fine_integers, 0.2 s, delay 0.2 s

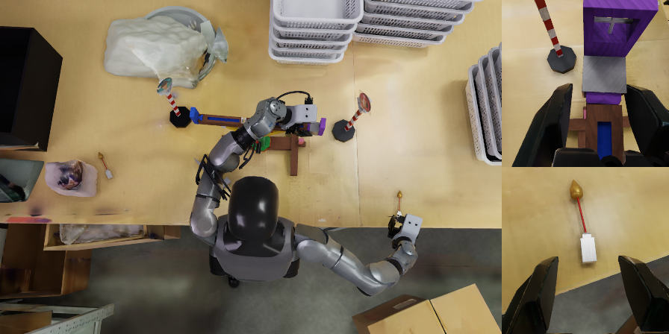R 99 -471 44, 67 -17 -72, -24 -97 1, 49. L 329 -128 241, -1 -74 -67, -100 2 0, 41. Camera -48 9 1340, 21 2 -98, 10 -100 0
9879,-47145,4427,28064,-3343,11197,4901,32882,-12849,24057,17091,-17415,7622,4120

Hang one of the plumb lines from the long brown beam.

10093,-47111,4288,28332,-2341,11930,4950,32874,-12863,24058,17090,-17420,7621,4153
